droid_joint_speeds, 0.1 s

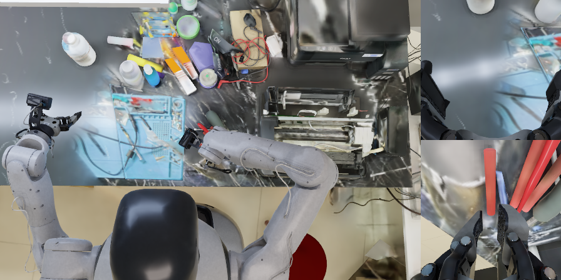R joints 19 -62 -40 -107 6 13 54, 335 -118 41, 1 1 -100, 89 -46 0, 18. L joints 89 -68 -116 -116 51 -19 -67, 447 399 173, 77 -13 -62, -16 -99 1, 121. Camera 193 -103 1484, 13 0 -99, 4 -100 0

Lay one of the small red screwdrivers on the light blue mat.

[-0.01, -0.04, -0.01, 0.01, 0.00, 0.02, 0.00, 0.86, 0.00, 0.01, -0.01, 0.02, -0.01, -0.02, 0.01, 0.00]
